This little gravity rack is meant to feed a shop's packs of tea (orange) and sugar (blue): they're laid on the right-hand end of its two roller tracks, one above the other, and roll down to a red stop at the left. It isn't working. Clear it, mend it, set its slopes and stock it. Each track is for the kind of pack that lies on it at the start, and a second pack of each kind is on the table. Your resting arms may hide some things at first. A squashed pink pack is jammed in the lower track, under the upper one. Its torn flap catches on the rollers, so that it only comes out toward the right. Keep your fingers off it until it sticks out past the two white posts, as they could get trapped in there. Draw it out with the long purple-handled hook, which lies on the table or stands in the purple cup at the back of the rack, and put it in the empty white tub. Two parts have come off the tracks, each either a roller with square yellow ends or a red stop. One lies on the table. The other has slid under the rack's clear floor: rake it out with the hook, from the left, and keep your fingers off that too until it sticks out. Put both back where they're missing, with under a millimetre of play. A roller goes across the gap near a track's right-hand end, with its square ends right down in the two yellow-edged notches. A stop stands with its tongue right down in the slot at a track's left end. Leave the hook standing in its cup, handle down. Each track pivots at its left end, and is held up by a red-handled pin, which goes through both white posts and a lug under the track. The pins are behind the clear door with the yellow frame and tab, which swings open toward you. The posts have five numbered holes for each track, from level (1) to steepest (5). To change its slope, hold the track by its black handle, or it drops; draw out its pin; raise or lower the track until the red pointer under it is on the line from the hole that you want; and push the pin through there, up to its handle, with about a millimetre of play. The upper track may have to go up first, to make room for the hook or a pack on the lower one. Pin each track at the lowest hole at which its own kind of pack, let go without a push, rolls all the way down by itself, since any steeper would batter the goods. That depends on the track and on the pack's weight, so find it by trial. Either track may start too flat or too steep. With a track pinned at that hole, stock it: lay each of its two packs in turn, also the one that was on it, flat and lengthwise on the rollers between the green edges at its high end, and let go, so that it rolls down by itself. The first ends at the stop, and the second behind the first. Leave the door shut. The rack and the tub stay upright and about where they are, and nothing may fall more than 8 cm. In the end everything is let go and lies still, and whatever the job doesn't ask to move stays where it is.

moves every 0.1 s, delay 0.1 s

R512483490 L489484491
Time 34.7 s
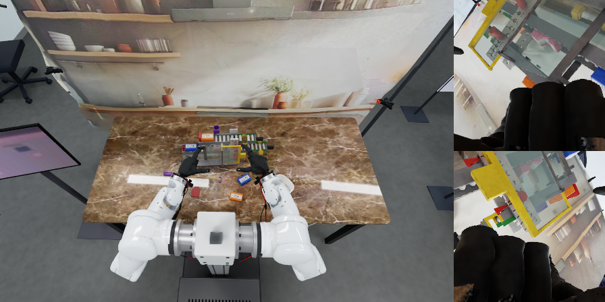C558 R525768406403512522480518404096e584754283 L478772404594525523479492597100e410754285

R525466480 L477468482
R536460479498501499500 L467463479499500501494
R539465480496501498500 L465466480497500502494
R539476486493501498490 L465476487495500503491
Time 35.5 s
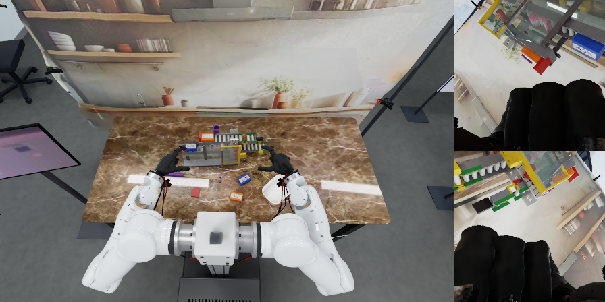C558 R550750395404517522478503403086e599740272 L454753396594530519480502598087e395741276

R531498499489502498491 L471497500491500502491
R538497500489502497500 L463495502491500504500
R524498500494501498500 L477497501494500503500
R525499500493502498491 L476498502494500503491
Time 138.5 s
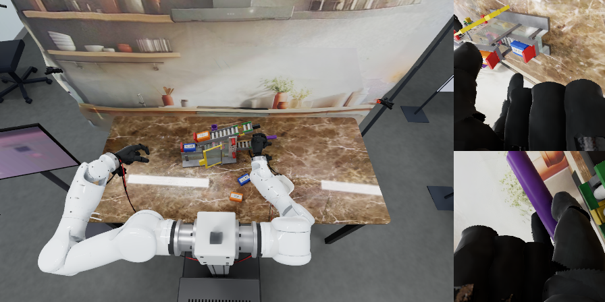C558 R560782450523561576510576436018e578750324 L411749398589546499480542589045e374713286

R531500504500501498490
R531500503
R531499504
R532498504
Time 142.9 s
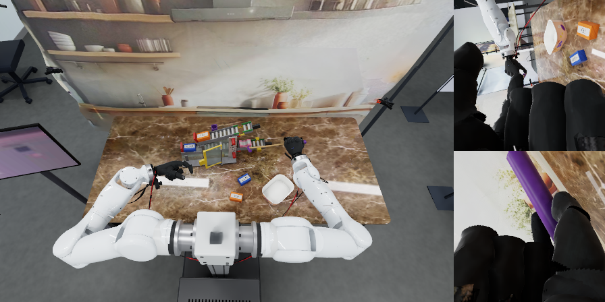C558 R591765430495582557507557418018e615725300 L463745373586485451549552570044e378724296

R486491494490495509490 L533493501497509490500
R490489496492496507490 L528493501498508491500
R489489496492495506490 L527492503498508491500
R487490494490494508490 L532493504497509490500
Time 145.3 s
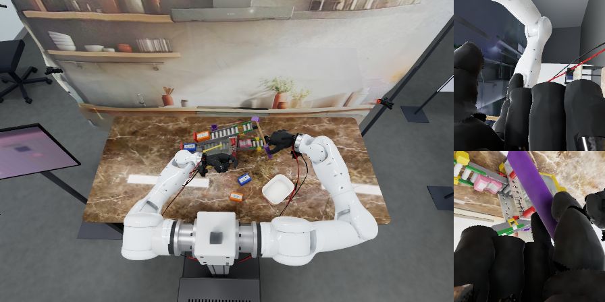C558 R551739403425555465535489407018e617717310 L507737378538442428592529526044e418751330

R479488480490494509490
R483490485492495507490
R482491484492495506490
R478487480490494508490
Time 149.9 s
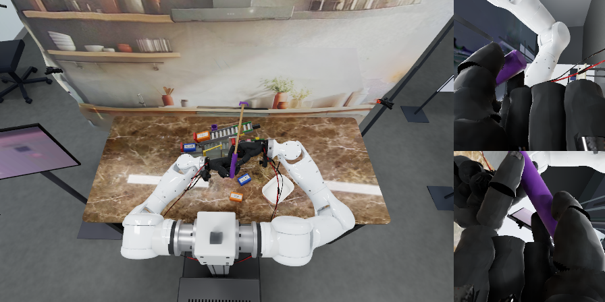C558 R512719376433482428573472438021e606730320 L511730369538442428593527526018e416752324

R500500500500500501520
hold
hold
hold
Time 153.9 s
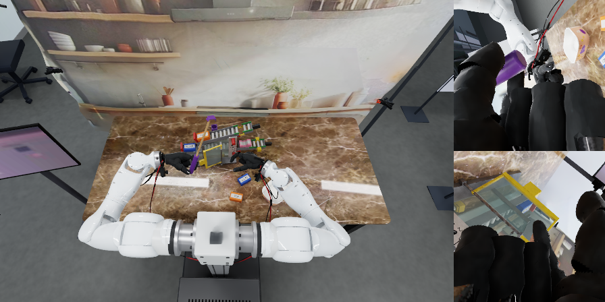C558 R514768395402508480518476405045e602741303 L463740379573493432566537566018e385733310

R491519493501505498500 L477506504504496505490
R492518493501506498500 L478507504503496505490
R492522495503510497500 L471509505506494507490
R489527489502510497500 L464509507507493508490
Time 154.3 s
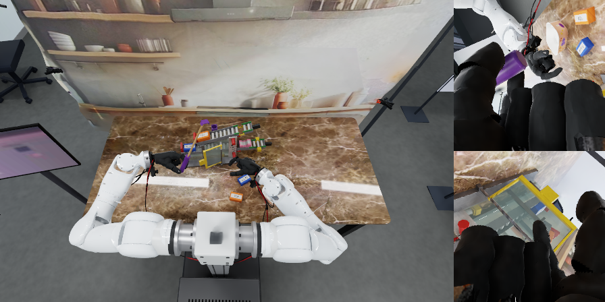C558 R511776394401513492505479402045e599744298 L453743382578505437557536574018e381729306

R492518492501506498500 L477506504504496505490e496495492
R496506495 L477507505503496505490e497496493
R499500498 L471509506505494506490
L464511507506493508490
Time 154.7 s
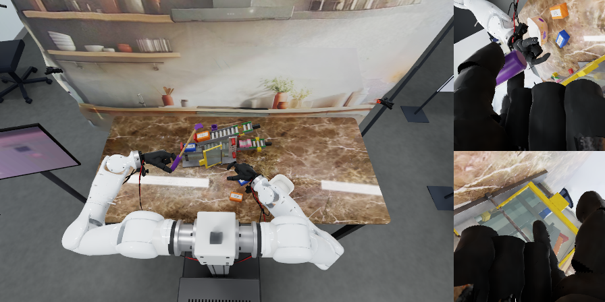C558 R509781392401514498499480402045e597746295 L442746384581517444549534580018e378725303

L476507504504496505490
L477507504504496505490
L471510506506494507490
L465511507506493508490
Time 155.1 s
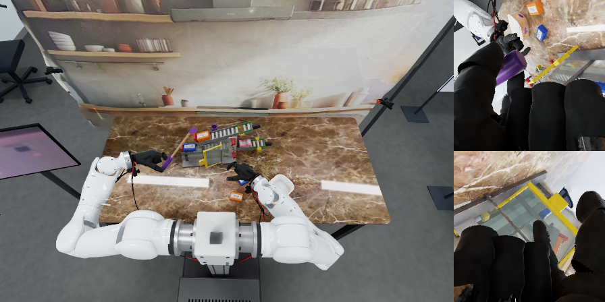C558 R509781392401514498499480402045e597746295 L431749387583529452540531586018e376722300

L477508504503496505490
L477508505503496506490
L471510507506494508490
L466511508507493508490
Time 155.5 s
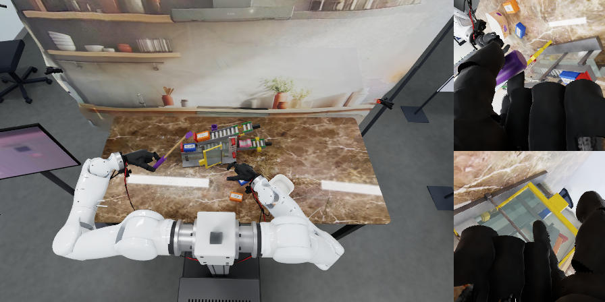C558 R509781392401515498499480402045e597746295 L420753390582541460531527591018e376720298

L479508504503496504490
L479509504503496504490
L472512507506494507490
L467513508506493508490
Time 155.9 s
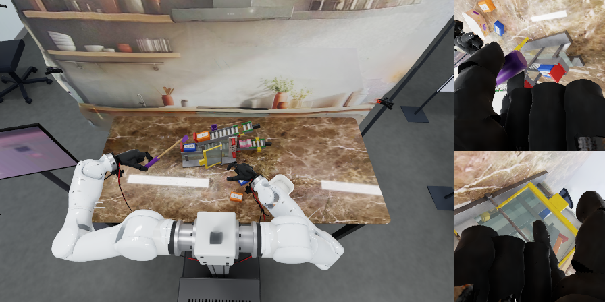C558 R509781392401515498499480402045e597746295 L409757393580551469522523595018e376721297

L481507504503496504490
L481508505504496505490
L473513507506494508490
L470514508506493508490
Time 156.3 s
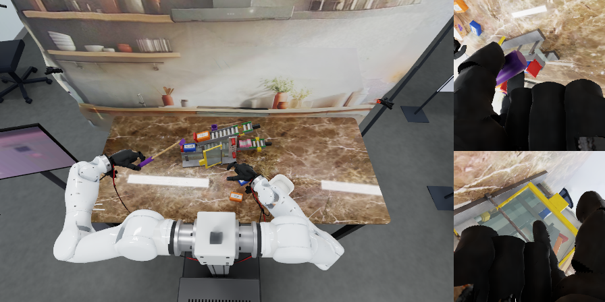C558 R509781392401515498499480402045e597746295 L399762396576561479513517598018e377723296

L471515508506494508490
L470516509507493508490
L473514509507493508490
L474515509507494508490
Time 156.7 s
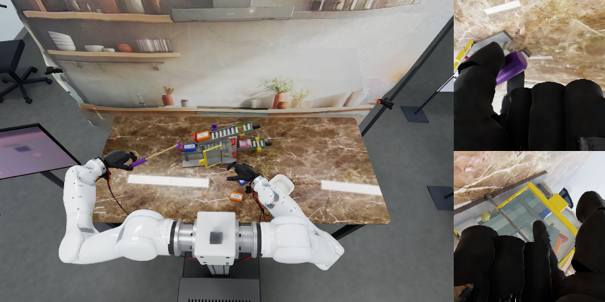C558 R509781392401515498499480402045e597746295 L388768400569571490504510599018e379727296

L474517510507494509490
L477515509506494507490
L479516509507494508490
L476520511508493510490e504505499
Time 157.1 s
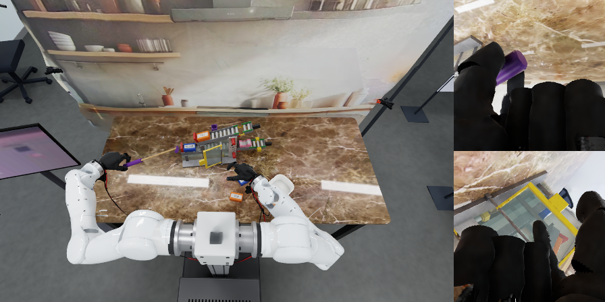C558 R509781392401515498499480402045e597746295 L377776404557582505494498600018e382732296

L482517508506494507490e500500499
L483521505505494509490
L481525508506492511490
L488521506505494506490
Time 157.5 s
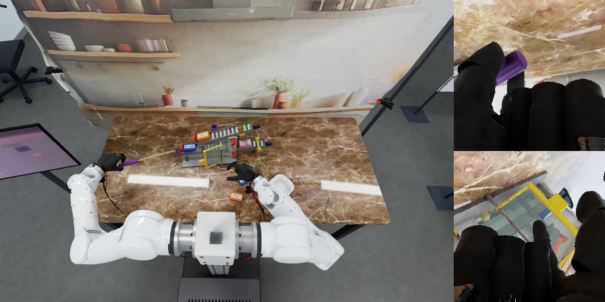C558 R509781392401515498499480402045e597746295 L368784408543588519485486598018e384734296

L489521507506495507490
L485526510507493512490e506508503
L492521506504495507490e504505502
L496520504504496506490
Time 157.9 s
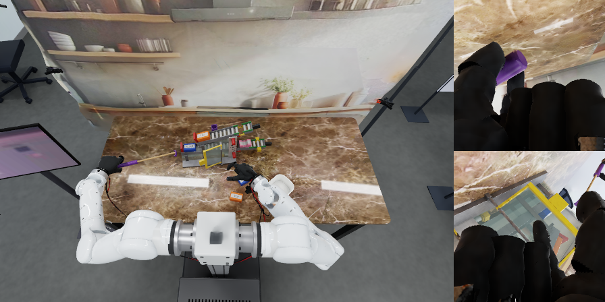C558 R509781392401515498499480402045e597746295 L364792411532590529480476595018e387738297

L493520507506494509490
L497523505504494508490
L499513503502497504490
L499510503502498503490
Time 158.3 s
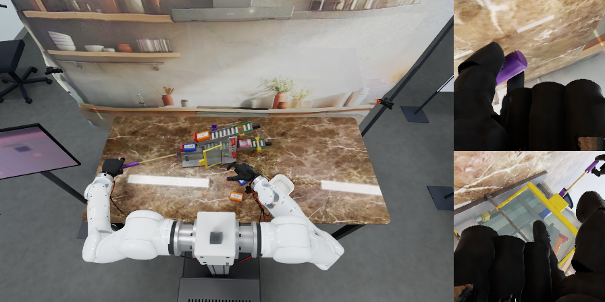C558 R509781392401515498499480402045e597746295 L361800414519591537477467592018e390741299

L498511504503497504490
L500513503503497503490
L500510502502498503490
L499508502502498503490
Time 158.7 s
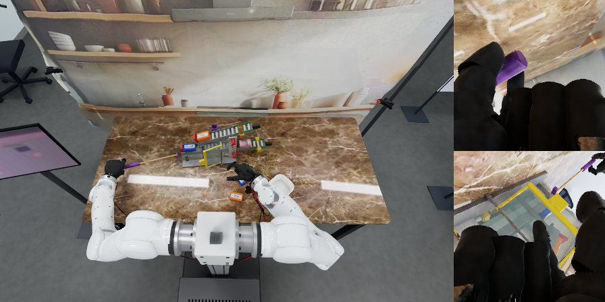C558 R509781392401515498499480402045e597746295 L361803415513590541476462589018e392743300

L500508503502498503490
L500509502501498502490
L500508502501498502490
L500504501
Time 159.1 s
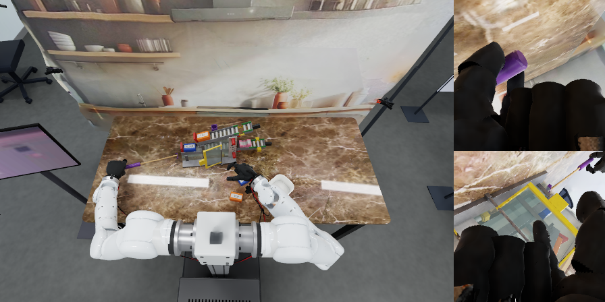C558 R509781392401515498499480402045e597746295 L360806416508590544475459588018e393744301

L501502501
hold
hold
hold
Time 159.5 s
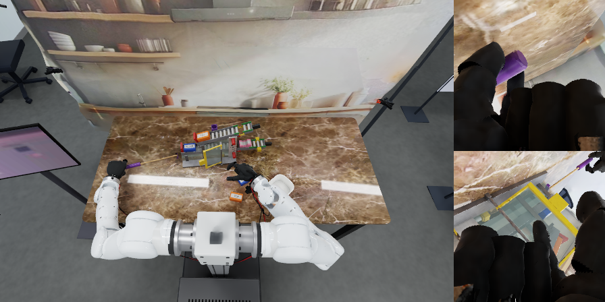C558 R509781392401515498499480402045e597746295 L360807416507589544475459588018e394745302

hold
L514500507501502499490
L527499515501504498490
L522498512500503498490
L521498513500504499490
L526499517500505500490
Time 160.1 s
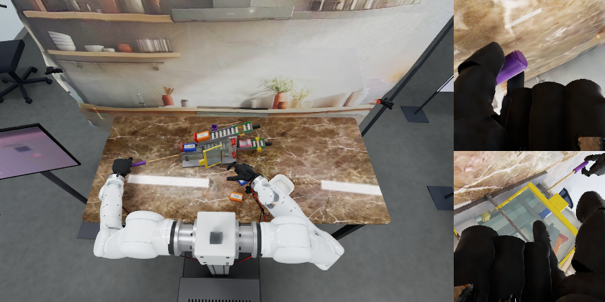C558 R509781392401515498499480402045e597746295 L368807421511589544478459589018e396746304

L528499518500505500490
L528498518501505500490
L530499518501505500490
L529499516500505499490
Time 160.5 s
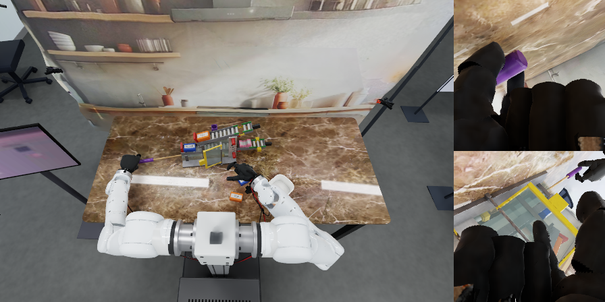C558 R509781392401515498499480402045e597746295 L379807426513589543484459590018e398747307

L530499514500504499490
L532499514500503499490
L531500512500503499490
L532500509
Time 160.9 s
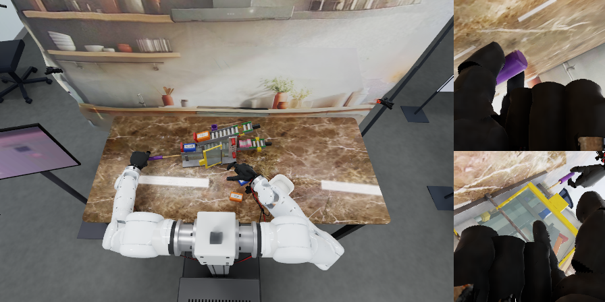C558 R509781392401515498499480402045e597746295 L393807432517589542489459591018e402749309

L532501507501502499490
L532502505
L518501503
L515500502
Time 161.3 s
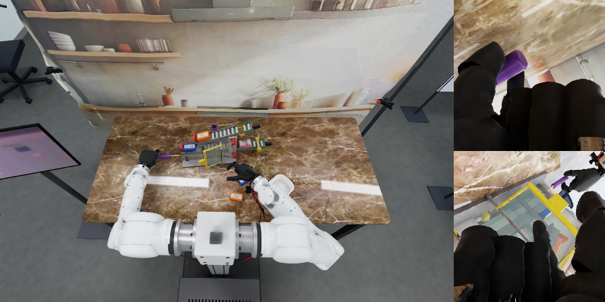C558 R509781392401515498499480402045e597746295 L403808434518589543490458590018e405751310

L515502501
L517503500
L513502499
L510501500
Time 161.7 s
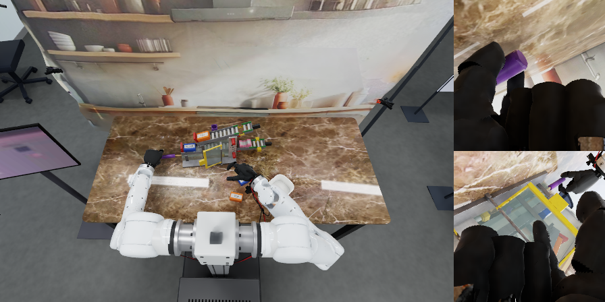C558 R509781392401515498499480402045e597746295 L408808434518589543490458590018e407753309

L509501500500500499490
L509501500
L509501500
L509502499
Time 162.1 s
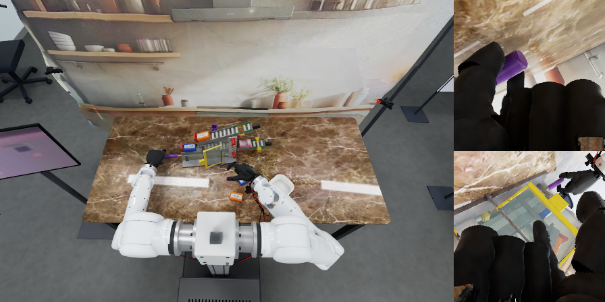C558 R509781392401515498499480402045e597746295 L411808434519588543489458590018e408753309

L506502499
L503501499
hold
hold
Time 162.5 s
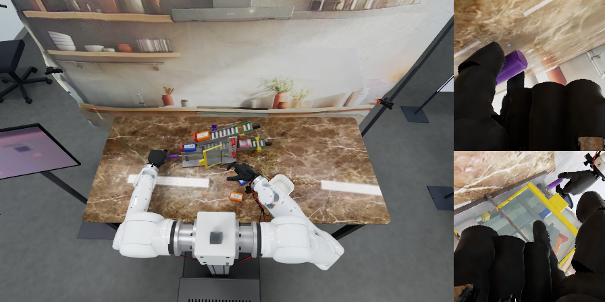C558 R509781392401515498499480402045e597746295 L413809434519588543490458590018e409754309

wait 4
L508500500496500499490
L516499501492500499490
L522496502493500499490
L522496503494500499490
L520497503497500499490
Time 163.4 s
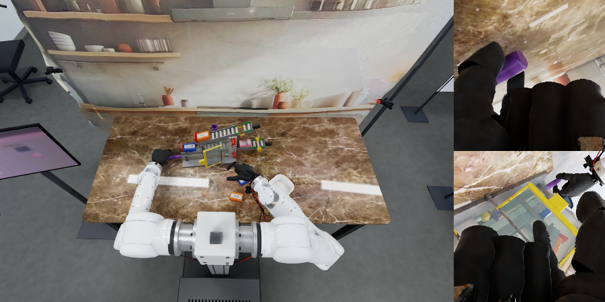C558 R509781392401515498499480402045e597746295 L420809433519593532488469594018e410754309

L517496504
L511498502
L508499502
L508499502
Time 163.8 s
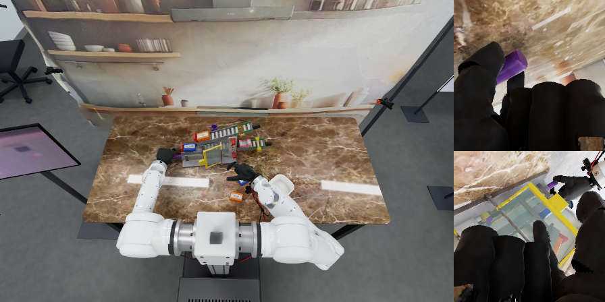C558 R509781392401515498499480402045e597746295 L425809434519593532488470595018e412755309

L509499502
L508498502
L507497501499500502490
L507496500499500505490
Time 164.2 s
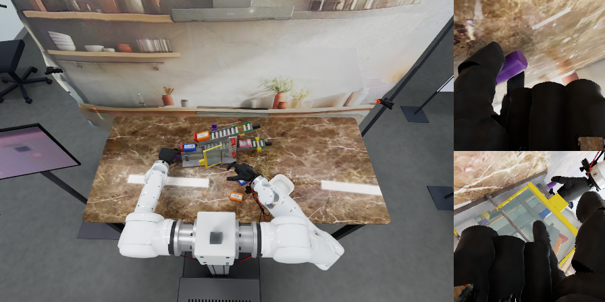C558 R509781392401515498499480402045e597746295 L428809434518593531488471595018e413756309

L507495500500501505490
L505498500
hold
hold
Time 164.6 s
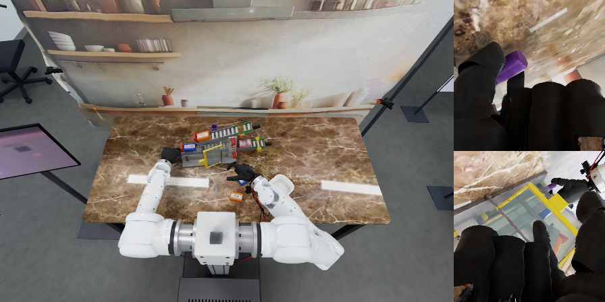C558 R509781392401515498499480402045e597746295 L430807434514594531490470595018e413756309

hold
hold
hold
hold
hold
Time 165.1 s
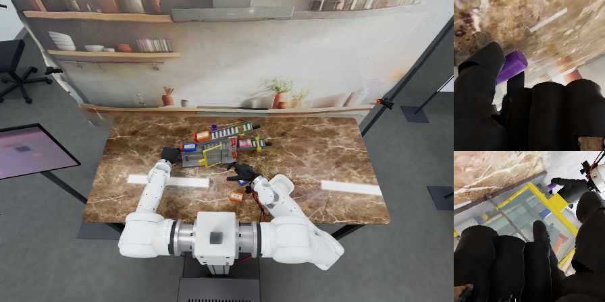C558 R509781392401515498499480402045e597746295 L430807434514594531491470595018e413756309

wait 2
L493500499
L488500498
L483500498
L482500497
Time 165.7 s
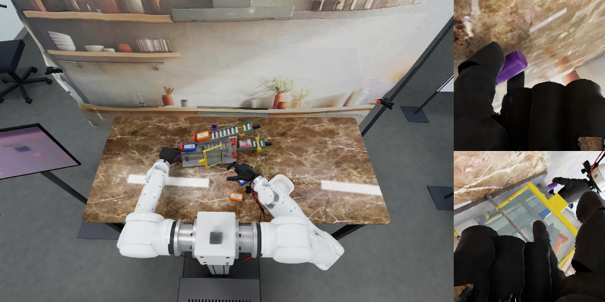C558 R509781392401515498499480402045e597746295 L426807434514594531491470595018e411755309

L473499496
L466499496
L462499496
L463499495500499501490
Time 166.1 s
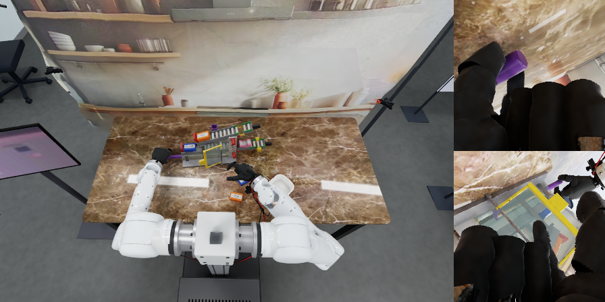C558 R509781392401515498499480402045e597746295 L414807433514594531491470595018e407753309

L463498495
L463499494
L463499494500498501490
L463498493
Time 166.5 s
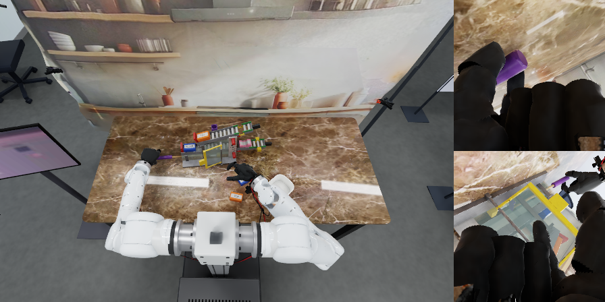C558 R509781392401515498499480402045e597746295 L399806432512594531490470595018e402750308

L464498492
L463499492500498500490
L464499492
L464498493500498501490
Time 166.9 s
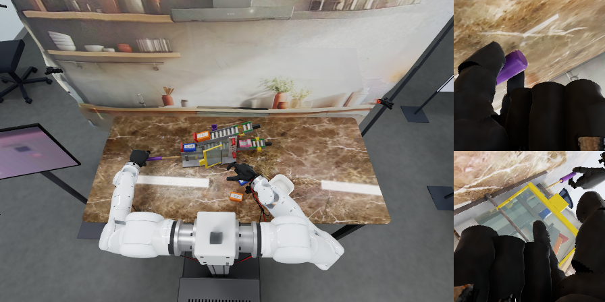C558 R509781392401515498499480402045e597746295 L385806429511594531489470595018e397747308

L464497491500497501490
L465498489500496500490
L466499486500495500490
L467500483500495500490
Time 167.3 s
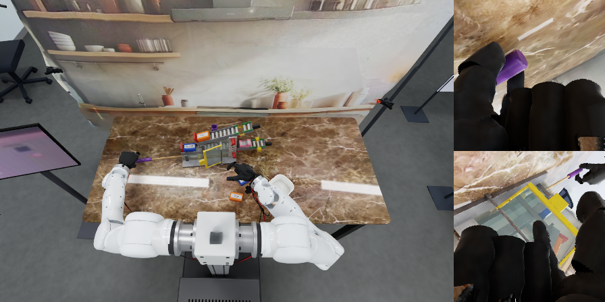C558 R509781392401515498499480402045e597746295 L371806425509594532484470594018e394744308

L469500481500495500490
L470500478500494499490
L472500476500493499490
L472501475500493500490
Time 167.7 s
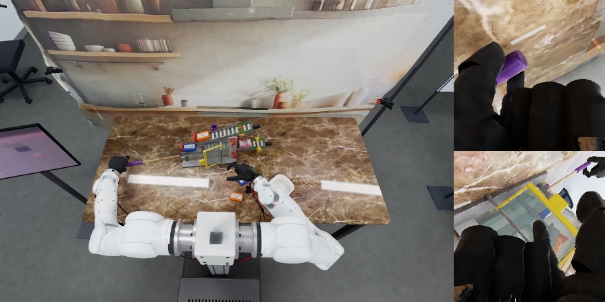C558 R509781392401515498499480402045e597746295 L359806417507594532476470592018e392742304

L477500476500494500490
L482499479500495500490e494494483
L486499483500495500490
L493500490
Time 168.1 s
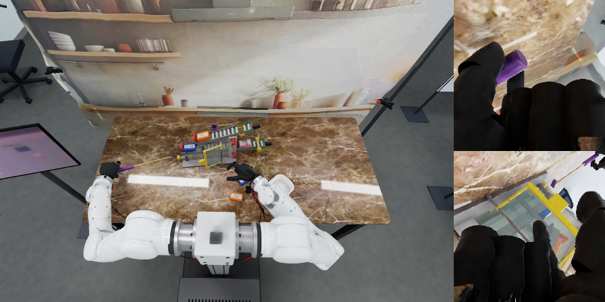C558 R509781392401515498499480402045e597746295 L350806409504595532469470590018e390741298

L495500491500498500490
L494498491
L493499491501498500490
L494498494
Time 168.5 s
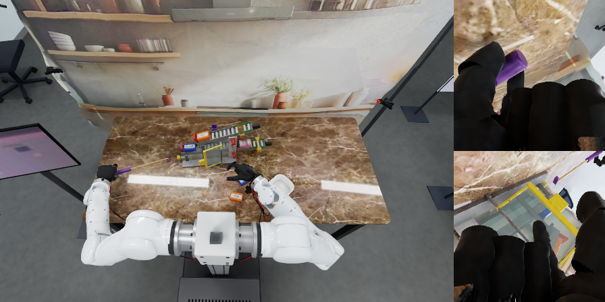C558 R509781392401515498499480402045e597746295 L348806406503595532467470590018e389740295

L496498495501498500490
L496499494
L496499494500498499490
L496499494
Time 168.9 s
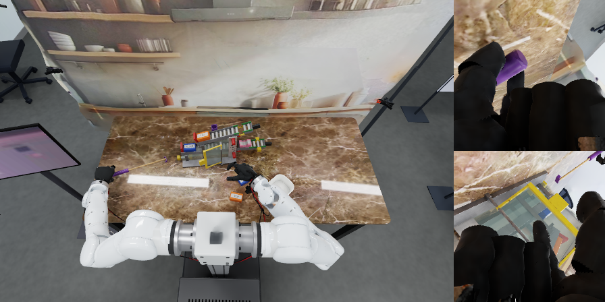C558 R509781392401515498499480402045e597746295 L345806404502595532464470589018e389740294

L498499497
hold
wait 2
L509500510501502498490
L517502520502504496490
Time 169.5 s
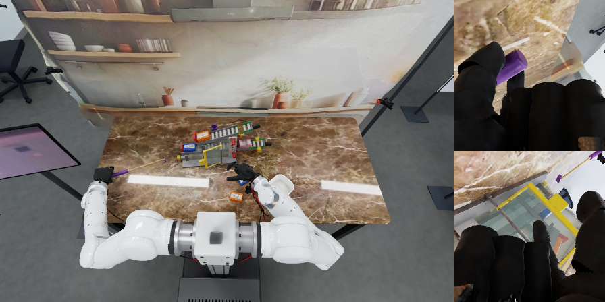C558 R509781392401515498499480402045e597746295 L346806404503595532464471589018e389740294

L525502526502505497490
L528501525501504498490
L519500515
L520498515501503500490
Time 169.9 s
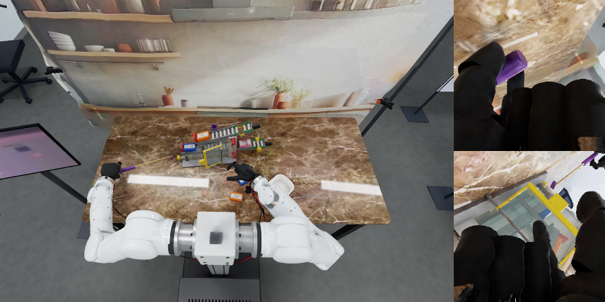C558 R509781392401515498499480402045e597746295 L355807412508594533468471590018e391742299

L526499518500505500490
L523499515501504500490
L522499515501504500490
L528500518500505500490
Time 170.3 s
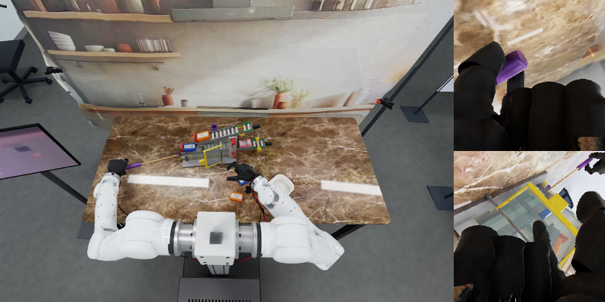C558 R509781392401515498499480402045e597746295 L363807417509594533473470592018e392743301

L523498515500505499490
L523498514501505499490
L528499517501505500490
L523500513501504500490
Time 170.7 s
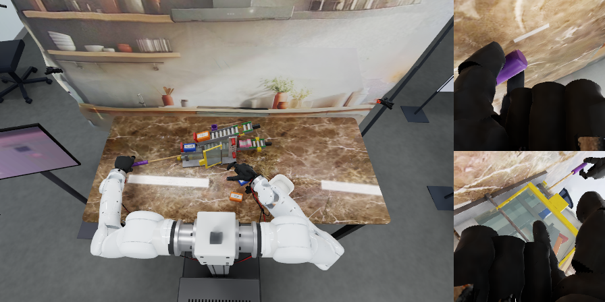C558 R509781392401515498499480402045e597746295 L373807422512594532480471593018e394744304

L523498514501504500490
L528498517500505500490
L524499514500504500490
L503497505500501503490
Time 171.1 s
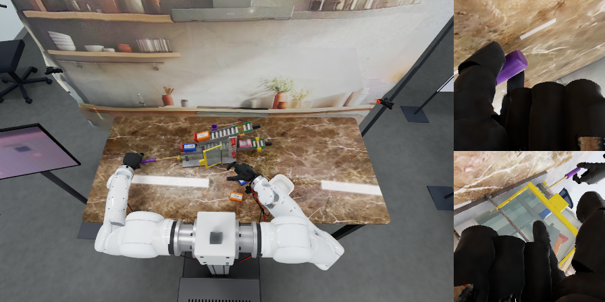C558 R509781392401515498499480402045e597746295 L382807426513594531484471594018e396745307

L487497499499500506490
L476498496499499505490
L470501494
L468501488500497500490
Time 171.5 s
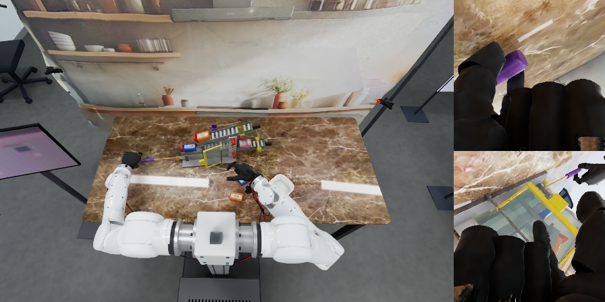C558 R509781392401515498499480402045e597746295 L375807426508595531486471595018e394744307

L469501483500495500490
L472502478500494500490
L474503476500493500490
L479501476500494500490
